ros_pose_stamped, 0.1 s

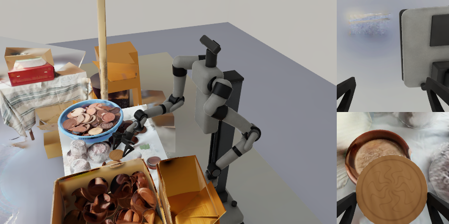R 569 -14 83, 62 33 -71, 48 -88 0, 85. L 122 294 -167, 9 -1 -100, -8 -100 0, 89. Base. Camera 705 1311 1256, -26 -78 -56, -95 32 0
right_pose: {position: {x: 0.5686, y: -0.0141, z: 0.0825}, orientation: {x: -0.897, y: -0.228, z: -0.366, w: 0.092}}
right_gripper: {position: 0.0851}
left_pose: {position: {x: 0.1221, y: 0.2945, z: -0.1669}, orientation: {x: 0.998, y: -0.041, z: 0.044, w: 0.004}}
left_gripper: {position: 0.0890}
base: {forward: 0.0000, left: 0.0000, turn_left: 0.000}

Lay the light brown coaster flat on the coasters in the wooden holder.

right_pose: {position: {x: 0.5858, y: 0.0015, z: 0.0823}, orientation: {x: -0.888, y: -0.261, z: -0.363, w: 0.108}}
right_gripper: {position: 0.0803}
left_pose: {position: {x: 0.1221, y: 0.2944, z: -0.1669}, orientation: {x: 0.998, y: -0.041, z: 0.044, w: 0.004}}
